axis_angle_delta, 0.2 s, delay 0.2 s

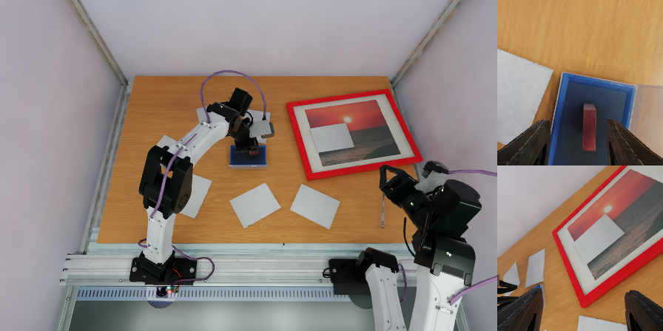R 224 -319 267, 87 7 -49, -25 -80 -55, 54. L 409 27 87, 11 -46 -88, -98 -19 -2, 37. Camera -34 54 891, 41 -1 -91, 1 -100 1

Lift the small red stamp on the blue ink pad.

right position: 0.3 0.3 1.3; rotation: -0.19 -0.80 0.57 3.9; gripper: 5.4
left position: -0.5 -0.3 0.4; rotation: -0.45 0.78 -0.43 2.5; gripper: 3.6
